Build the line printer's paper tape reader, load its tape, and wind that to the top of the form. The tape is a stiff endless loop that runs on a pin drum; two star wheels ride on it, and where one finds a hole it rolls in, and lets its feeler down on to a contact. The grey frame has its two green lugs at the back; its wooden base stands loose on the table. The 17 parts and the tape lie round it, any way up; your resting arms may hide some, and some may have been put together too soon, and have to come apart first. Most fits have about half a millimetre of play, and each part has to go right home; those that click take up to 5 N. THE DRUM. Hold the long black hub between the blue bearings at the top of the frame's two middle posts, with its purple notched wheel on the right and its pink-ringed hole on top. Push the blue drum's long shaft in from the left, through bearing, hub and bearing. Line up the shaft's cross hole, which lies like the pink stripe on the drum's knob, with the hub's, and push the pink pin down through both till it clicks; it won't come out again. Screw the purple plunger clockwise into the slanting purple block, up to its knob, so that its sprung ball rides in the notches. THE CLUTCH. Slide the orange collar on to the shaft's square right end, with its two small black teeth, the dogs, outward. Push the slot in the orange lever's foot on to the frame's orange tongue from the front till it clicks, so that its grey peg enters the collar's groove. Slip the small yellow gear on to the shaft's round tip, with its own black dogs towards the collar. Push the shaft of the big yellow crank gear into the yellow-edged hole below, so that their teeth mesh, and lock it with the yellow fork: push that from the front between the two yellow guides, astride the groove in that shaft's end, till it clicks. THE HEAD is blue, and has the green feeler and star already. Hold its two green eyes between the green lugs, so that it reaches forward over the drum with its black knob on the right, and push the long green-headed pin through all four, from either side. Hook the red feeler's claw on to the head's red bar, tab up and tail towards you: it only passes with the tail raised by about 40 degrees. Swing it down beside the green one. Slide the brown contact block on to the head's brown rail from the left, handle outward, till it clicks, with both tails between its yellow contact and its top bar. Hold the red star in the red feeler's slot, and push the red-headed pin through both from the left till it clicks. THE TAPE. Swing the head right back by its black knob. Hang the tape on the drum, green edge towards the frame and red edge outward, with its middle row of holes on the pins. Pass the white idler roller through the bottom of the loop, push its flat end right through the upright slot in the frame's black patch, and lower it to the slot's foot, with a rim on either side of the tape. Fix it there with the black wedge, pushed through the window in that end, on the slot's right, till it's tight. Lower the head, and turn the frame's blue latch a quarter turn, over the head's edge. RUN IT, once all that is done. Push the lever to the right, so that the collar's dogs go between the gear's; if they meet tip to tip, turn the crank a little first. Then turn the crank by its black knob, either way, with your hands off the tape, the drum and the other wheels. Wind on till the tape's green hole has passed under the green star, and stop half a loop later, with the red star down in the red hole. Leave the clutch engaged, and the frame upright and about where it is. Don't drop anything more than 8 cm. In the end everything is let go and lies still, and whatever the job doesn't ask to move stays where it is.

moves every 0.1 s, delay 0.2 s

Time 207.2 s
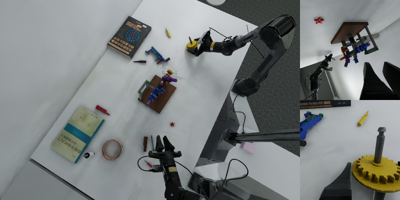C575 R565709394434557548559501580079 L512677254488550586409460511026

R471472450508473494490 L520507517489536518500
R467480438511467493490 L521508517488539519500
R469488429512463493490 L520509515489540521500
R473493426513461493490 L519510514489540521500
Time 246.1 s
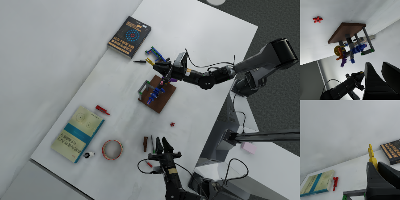C575 R510656321407515534537544582012 L510677251482547586406465499022

R554522449498490497490
R552537464501495491490
R549549477504499487490
R538559496509505482490
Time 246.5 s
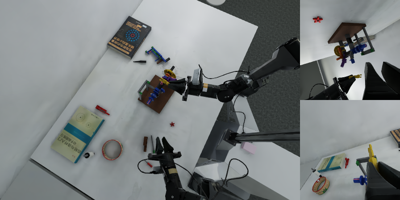C575 R527666305405522523531542585012 L510677251482547586406465499022

R529565509512509479490
R522567518515512476490
R521567522516512475490
R515557525515511477490
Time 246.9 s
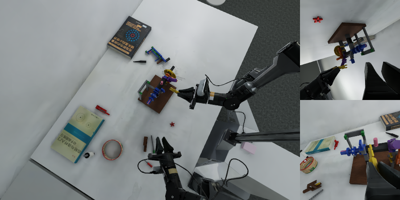C575 R536686307415540535546524585012 L510677251482547586406465499022

R509547526514509480490
R497528522509505488490
R487513520505503494490
R484504514502501498490
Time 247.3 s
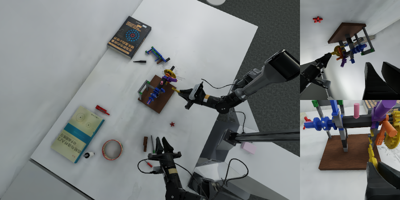C575 R539700314428551548557503582012 L510677251482547586406465499022

R483501510
R488501504502498499490
R493501500502498499490
R496501498
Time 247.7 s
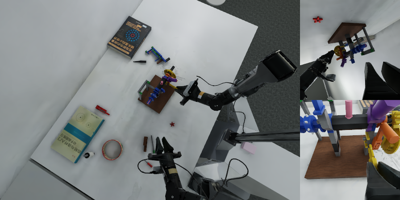C575 R535701318430551549559502581012 L510677251482547586406465499022

R498501498
R498501498
R498502498
R498501498
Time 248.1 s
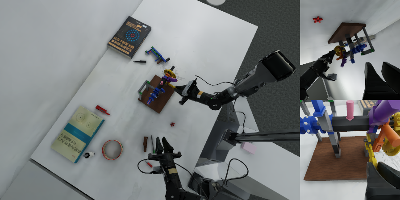C575 R534701318430551549558501581012 L510677251482547586406465499022

hold
hold
hold
hold
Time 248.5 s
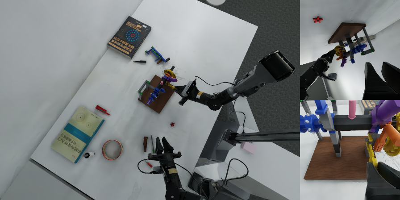C575 R534701318429551549557500582012 L510677251482547586406465499022

hold
R499502501
R499503502500500499490
R499502502
R499501502
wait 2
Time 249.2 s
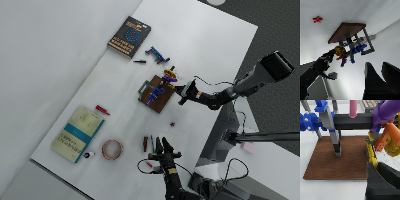C575 R533702318429551549557500582012 L510677251482547586406465499022

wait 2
R499500501
R498500502
R497500502
R497500502
R497500502
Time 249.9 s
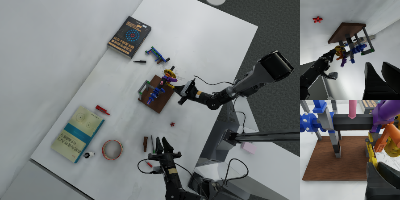C575 R533702319430552549557500582012 L510677251482547586406465499022

R497500502
R497500504
R496500505
R495500506
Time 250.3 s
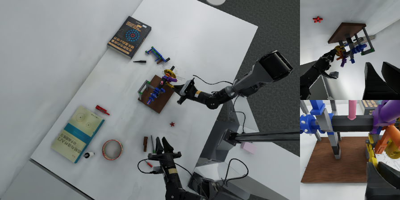C575 R532702320430552549557500582012 L510677251482547586406465499022

R494499505
R494500505
R494500504
R494500504
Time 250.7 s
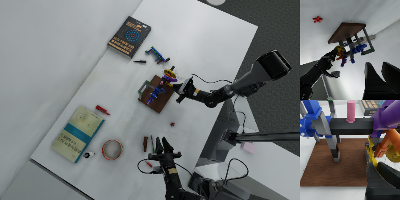C575 R530702321430552549557500582012 L510677251482547586406465499022

R495500504
R496500504
R496500503
R496500503
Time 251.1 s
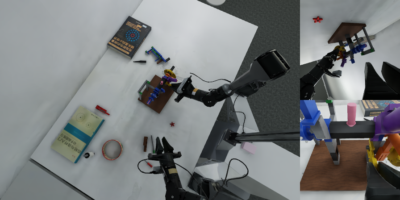C575 R529702322430552549557500582012 L510677251482547586406465499022

R496500503
R496500503
R497500503
R497500503
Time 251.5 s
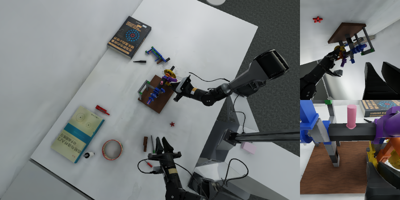C575 R527702323430552549557500582012 L510677251482547586406465499022

R496500503
R495500504
R494500505
R500500500
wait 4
R501500500
R501500500500500500514
R501500500500500500508
R501500500500500500505
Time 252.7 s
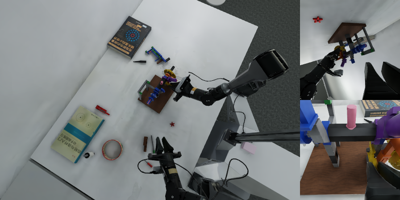C575 R527702323430552549557500582014 L510677251482547586406465499022

hold
hold
hold
hold
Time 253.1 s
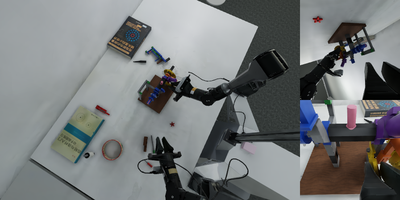C575 R528702323430552549557500582020 L510677251482547586406465499022

R504498498
R507496496
R512493494
R516488491
R518485491
R519484491
R520484489499502501500
